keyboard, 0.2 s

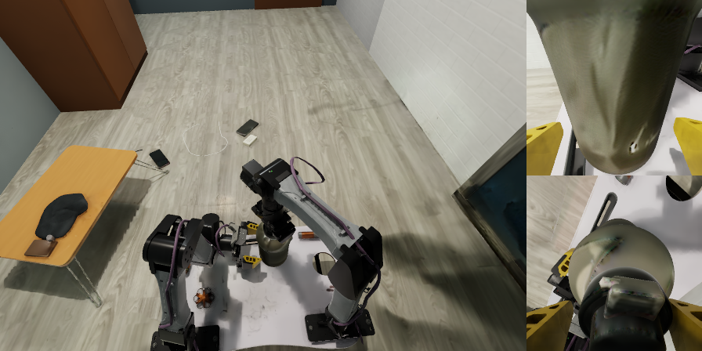R 14 671 340, 0 100 -1, 61 -1 -79, 76. L -30 811 340, 100 6 -7, -7 -3 -100, 94. Camera 881, -2 78 62, 100 2 0

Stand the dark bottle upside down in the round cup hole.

R> d2 s2 x42
